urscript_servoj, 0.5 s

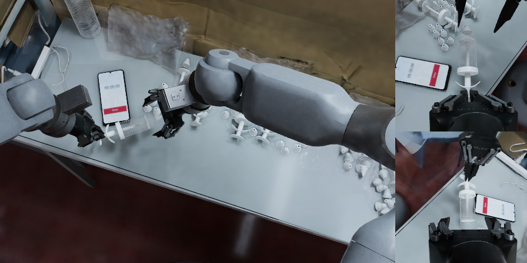R joints -142 -64 93 91 51 -14 -41, 491 62 131, 5 55 -84, 91 32 26, 72. L joints 112 64 -41 -102 -95 15 28, 468 181 89, 11 -27 -96, -93 -35 -1, 6. Camera 145 -50 1063, 32 0 -95, -1 -100 0
servoj([-2.4719, -1.1203, 1.6214, 1.5808, 0.8916, -0.2494, -0.7087]) # right
rq_move(76) # right
servoj([1.9626, 1.1099, -0.7163, -1.7872, -1.6533, 0.2701, 0.4873]) # left
rq_move(240) # left

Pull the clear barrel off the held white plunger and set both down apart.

servoj([-2.4937, -1.1447, 1.6228, 1.5603, 0.8843, -0.2431, -0.6994]) # right
rq_move(78) # right
servoj([1.9575, 1.1055, -0.7116, -1.7945, -1.6369, 0.2609, 0.4947]) # left
rq_move(255) # left
